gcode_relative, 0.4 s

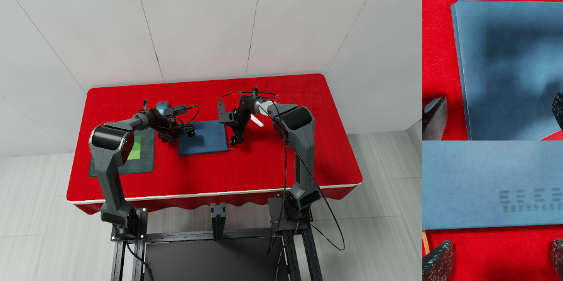R 341 -114 25, 0 30 -95, 100 -4 -2, 90. L 339 98 37, 11 -35 -93, -7 -94 35, 96. Camera -185 8 992, 46 -3 -89, -10 -100 -2

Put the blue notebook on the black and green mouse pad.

T1 G91 G1 X0.0 Y0.1 Z-3.7 A0.0 B0.0 C0.0 S90.6
T2 G91 G1 X0.0 Y0.0 Z0.0 A0.0 B0.0 C0.0 S95.6
